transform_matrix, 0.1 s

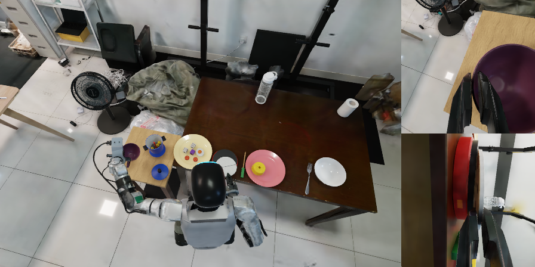R 216 -137 36, 99 7 -10, 10 1 100, 5. L 347 421 149, 78 13 -62, 4 -99 -15, 7. Camera -149 32 1163, 49 -3 -87, -6 -100 0
right matrix: -0.069 0.097 0.993 0.216 0.998 0.010 0.068 -0.137 -0.003 0.995 -0.097 0.036; gripper: 0.005
left matrix: 0.630 0.040 0.775 0.347 -0.094 -0.988 0.127 0.421 0.771 -0.152 -0.619 0.149; gripper: 0.007

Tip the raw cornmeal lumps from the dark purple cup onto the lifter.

right matrix: -0.069 0.096 0.993 0.216 0.998 0.011 0.069 -0.137 -0.004 0.995 -0.096 0.036; gripper: 0.000
left matrix: 0.688 0.057 0.723 0.327 0.109 -0.994 -0.025 0.410 0.717 0.096 -0.690 0.088; gripper: 0.000
